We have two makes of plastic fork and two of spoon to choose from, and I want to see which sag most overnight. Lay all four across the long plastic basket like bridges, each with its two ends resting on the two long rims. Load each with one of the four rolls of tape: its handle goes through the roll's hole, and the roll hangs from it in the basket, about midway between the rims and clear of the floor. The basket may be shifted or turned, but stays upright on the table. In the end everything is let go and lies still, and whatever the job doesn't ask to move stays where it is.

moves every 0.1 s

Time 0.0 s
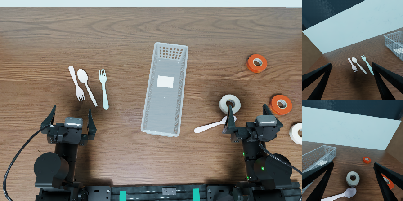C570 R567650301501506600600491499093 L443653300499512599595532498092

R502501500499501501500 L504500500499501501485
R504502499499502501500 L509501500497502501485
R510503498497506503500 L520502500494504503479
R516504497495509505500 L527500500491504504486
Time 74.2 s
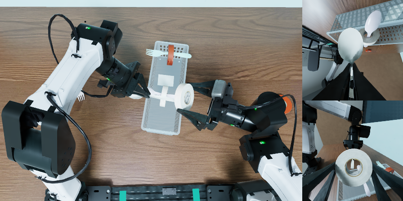C570 R520634302407506537537503593073 L497652309568567472536502593006

R500498498 L500499498
R500498499
hold
hold
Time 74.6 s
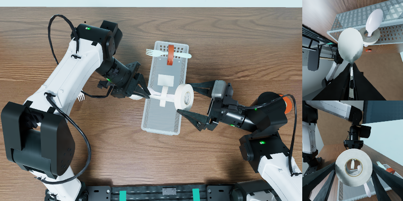C570 R519634301407506536536502593073 L497652308569567472536502593006

hold
R498506500
R496513499
R494521500
R494526502496502499490
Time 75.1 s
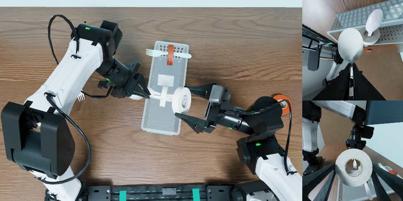C570 R518636299406504534534499594073 L497652308569567472536502593006

R497520504496502499490
R500512506497503499490
R501506507498504499490
R502505506498503499490
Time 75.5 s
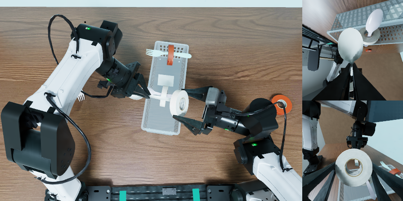C570 R517639299406504533533500594073 L497652308569567472536502593006

R501505506498503499490
R501505506498503499490
R501505505498503500490
R501503504
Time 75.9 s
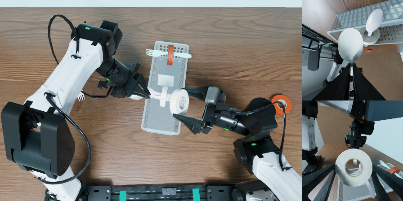C570 R517640300407505535536501593073 L497652308569567472536502593006

R501502502
hold
hold
R500501501
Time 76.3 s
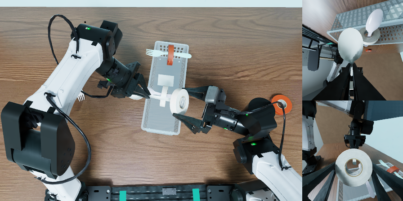C570 R517640301407505536536502593073 L497652308569567472536502593006

R499502502
R497503502
R496504502
R494504502
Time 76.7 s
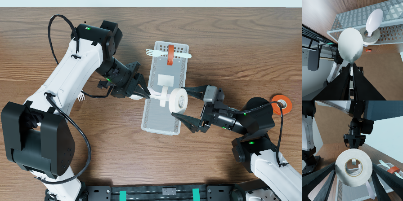C570 R516641301407505536536502593073 L497652308569567472536502593006

R494505503
R493505503
R492506504
R488508505
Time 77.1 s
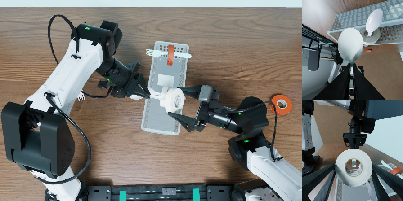C570 R514643302407505535535502593073 L497652308569567472536502593006

R485511507
R482514509
R480515511
R479514512
